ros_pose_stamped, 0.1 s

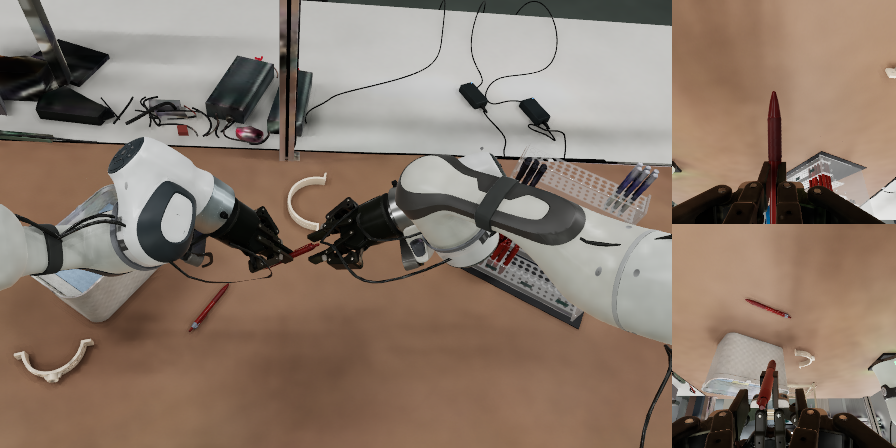R 487 -56 300, -3 76 -64, -100 -4 0, 43. L 492 -1 265, 2 -64 -77, 100 3 0, 9. Camera -10 -6 1097, 57 -9 -82, -3 -100 9
right_pose: {position: {x: 0.4866, y: -0.0556, z: 0.3000}, orientation: {x: -0.653, y: 0.629, z: 0.303, w: 0.293}}
right_gripper: {position: 0.0433}
left_pose: {position: {x: 0.4922, y: -0.0010, z: 0.2648}, orientation: {x: 0.654, y: 0.676, z: -0.237, w: 0.245}}
left_gripper: {position: 0.0085}

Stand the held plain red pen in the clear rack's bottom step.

right_pose: {position: {x: 0.4902, y: -0.0535, z: 0.2967}, orientation: {x: -0.651, y: 0.630, z: 0.303, w: 0.295}}
right_gripper: {position: 0.0439}
left_pose: {position: {x: 0.4905, y: 0.0004, z: 0.2658}, orientation: {x: 0.656, y: 0.675, z: -0.235, w: 0.244}}
left_gripper: {position: 0.0001}
